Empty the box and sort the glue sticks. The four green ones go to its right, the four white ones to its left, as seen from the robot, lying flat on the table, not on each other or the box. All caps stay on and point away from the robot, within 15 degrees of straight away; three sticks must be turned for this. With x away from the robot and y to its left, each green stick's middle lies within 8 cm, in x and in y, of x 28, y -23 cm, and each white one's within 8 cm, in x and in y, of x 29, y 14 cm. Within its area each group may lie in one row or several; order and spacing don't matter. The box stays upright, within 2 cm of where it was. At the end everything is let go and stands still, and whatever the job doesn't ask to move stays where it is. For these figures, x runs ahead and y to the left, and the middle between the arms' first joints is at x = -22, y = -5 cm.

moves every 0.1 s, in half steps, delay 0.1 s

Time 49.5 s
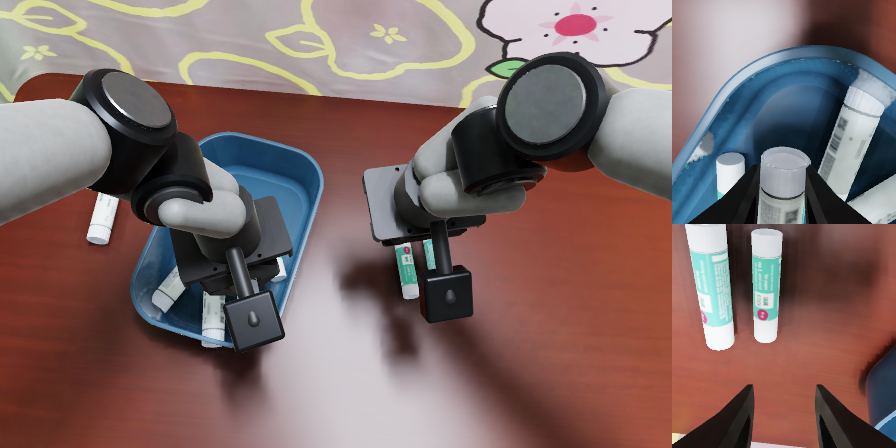C565 R519629310495598518402499481032e573533253 L480635295506599485405501468023e447528248

R456498494492494499500 L455454484497508508500e472464481
R444496495492494499500 L433462486499508508500
R447498487490494499500 L420472500501506510500
R461500490492496499500 L426486497499506508500
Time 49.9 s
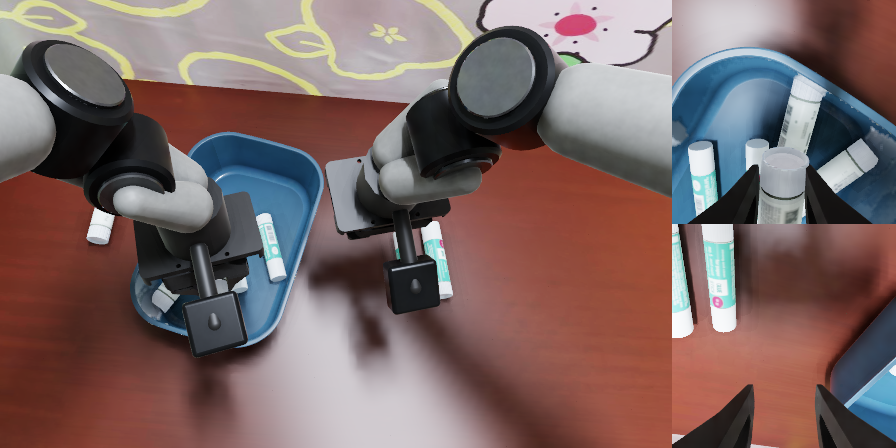C565 R509628311495599514402498478032e567535256 L468630292500599483404495473023e443524245

R463498492494496499500 L432490497499506506500
R461498492492494499500 L428492497501506506500
R461498490492494501500 L426492497501504506500
R459498492494494501500 L426490497499504506500
